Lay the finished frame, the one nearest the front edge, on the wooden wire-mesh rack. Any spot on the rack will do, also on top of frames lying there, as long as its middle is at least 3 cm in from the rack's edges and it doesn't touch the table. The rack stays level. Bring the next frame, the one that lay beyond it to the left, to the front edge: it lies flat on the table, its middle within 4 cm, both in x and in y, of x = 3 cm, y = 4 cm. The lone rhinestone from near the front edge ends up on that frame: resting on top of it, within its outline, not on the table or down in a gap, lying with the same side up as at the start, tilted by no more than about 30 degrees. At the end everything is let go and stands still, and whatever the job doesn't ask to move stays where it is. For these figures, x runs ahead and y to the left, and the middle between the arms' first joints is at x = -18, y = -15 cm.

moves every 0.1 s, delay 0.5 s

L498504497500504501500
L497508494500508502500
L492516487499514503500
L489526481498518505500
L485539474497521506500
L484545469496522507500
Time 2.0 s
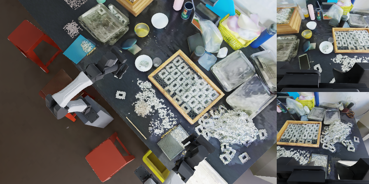C577 R577776245552567553572499430074 L475775353555568549566500425073

L487538474496518505500
L488535475497517504500
L487536474498517504500
L485540471497516504500
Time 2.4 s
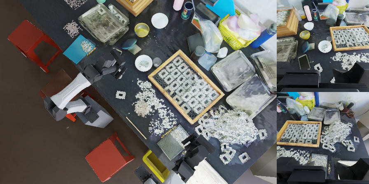C577 R577776245552567553572499430074 L473777351559568544559502419073

L484542470497517504500
L486542470497517504500
L487541472497516504500
L489542472497518504500
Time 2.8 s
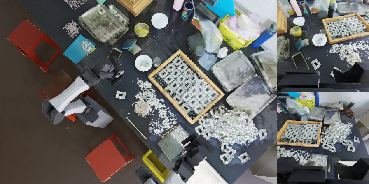C577 R577776245552567553572499430074 L468786343562571534545503411073

L492543472497519504500
L495537476498517503500
L498535479498517503500
L502530482498517502500
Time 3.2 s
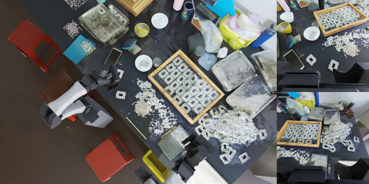C577 R577776245552567553572499430074 L463797335563574524532503405073

L503528484498516502500
L504528485497517503500
L504528486496517504500
L504525487496516504500
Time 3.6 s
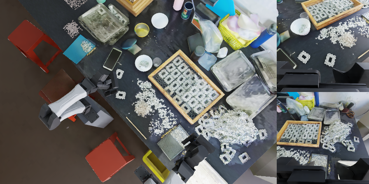C577 R577776245552567553572499430074 L460808328562577514519502402073

L502522488496513504500
L501519488497512503500
L501519489496511503500
L501518489496511504500
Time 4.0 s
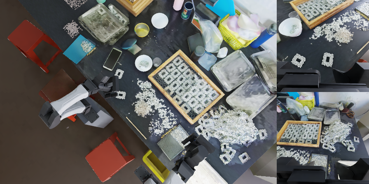C577 R577776245552567553572499430074 L461813326563578506505503400073

L501518489496509504500
L501515490497508503500
L501511492497506501500
L500511492497504501500
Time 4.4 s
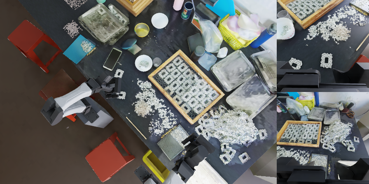C577 R577776245552567553572499430074 L463816325561579499495503400073

L499510492496504501500
L498510492496503502500
L497511491496503502500
L497510491496503502500
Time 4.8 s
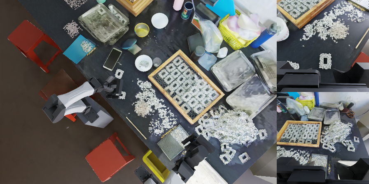C577 R577776245552567553572499430074 L464819324559580495488502401073

L497509492497502502500
L496508493497502502500
L497506495
L498503497
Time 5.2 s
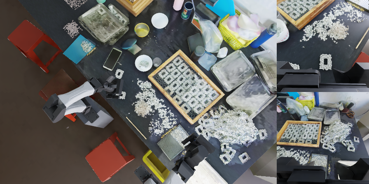C577 R577776245552567553572499430074 L465819324560580494487502401073

L498501499
hold
hold
L504503498
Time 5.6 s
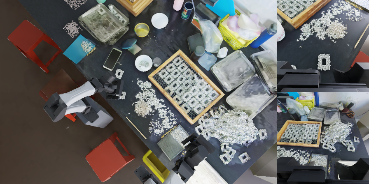C577 R577776245552567553572499430074 L464821322559580491485500401073

L509505497
L512506496
L513506499500497500500
L512504503501495500500
L510505505502494500500
L508506506502494500500
L506506507502494501500
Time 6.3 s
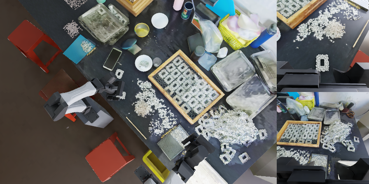C577 R577776245552567553572499430074 L465822320558581488482499402073

L505506507502494501500
L505504507503495501500
L504503507503495501500
L504504507503496501500
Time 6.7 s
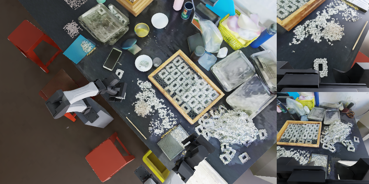C577 R577776245552567553572499430074 L469824318558580486480497402073

L504504507503496500500
L504504507503496500500
L504504507503497500500
L504504507503497500500
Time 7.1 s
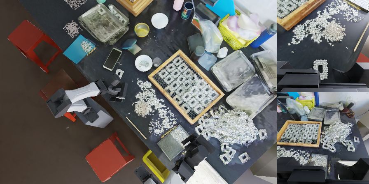C577 R577776245552567553572499430074 L469825318558580487482497402073

L503504507503497500500
L503504507503497500500
L503504507503497500500
L503504507503497500500
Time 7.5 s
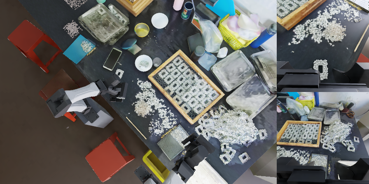C577 R577776245552567553572499430074 L470825318558580487483497401073

L503504507503497500500
L503504507503497500462
L503504507503497500462
L502503505502497501475
L499503502500498502490
L497503502500498503491
L496503502500498503491
L496503502500498503490
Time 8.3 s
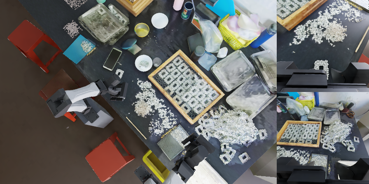C577 R577776245552567553572499430074 L471825320560580489483499401046

L496503502500498503490
L496503502500498503490
L496503501500498503490
L496503501500498503490
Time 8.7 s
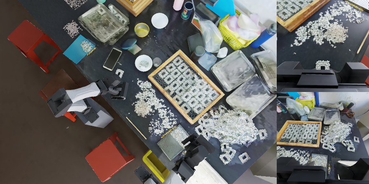C577 R577776245552567553572499430074 L472825320560579490484499401045

L496503501
L496503501500499503490
L496503501
L496493501
L496483501
L496469501
L497456501
L504449504501497499490
L508450504501495499490
L515461506500493500490
L520470507499491502490
